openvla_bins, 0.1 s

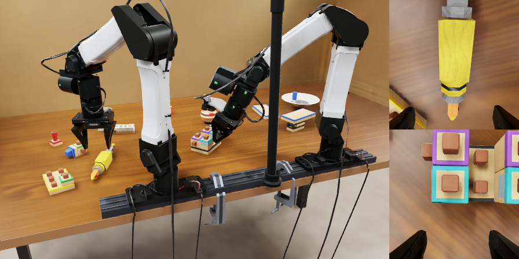R 79 20 1073, -34 73 59, 51 -38 77, 51. L -278 44 980, 2 92 38, 100 -1 -3, 63. Camera 517, -1 -92 -40

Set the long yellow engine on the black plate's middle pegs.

128 128 128 129 128 128 137 127 129 127 128 128 128 171
